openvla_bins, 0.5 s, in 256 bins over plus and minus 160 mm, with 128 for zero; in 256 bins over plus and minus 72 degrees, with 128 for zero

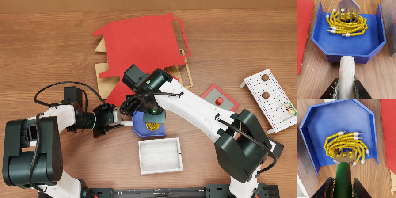R 22 51 842, 2 34 94, 7 -94 34, 17. L -101 86 893, 80 12 58, 11 93 -35, 18. Camera 910, 0 -33 -94

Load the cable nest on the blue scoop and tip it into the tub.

121 129 128 126 106 66 0 128 128 128 128 127 128 0
